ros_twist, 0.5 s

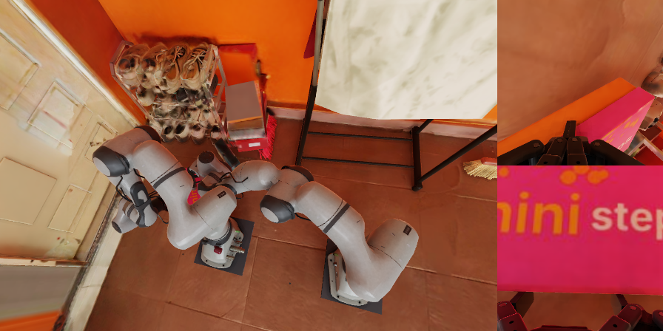R 232 474 81, -11 25 -96, 88 47 2, 88. L 140 644 92, 70 -23 -68, 71 38 60, 0. Camera -106 -2 1326, 37 20 -91, 24 -96 -12

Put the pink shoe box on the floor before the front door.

right_twist: {linear: {x: -0.012, y: 0.015, z: -0.074}, angular: {x: 0.00, y: 0.00, z: 0.00}}
right_gripper: {position: 0.088}
left_twist: {linear: {x: -0.012, y: 0.017, z: -0.074}, angular: {x: 0.00, y: 0.00, z: 0.00}}
left_gripper: {position: 0.000}
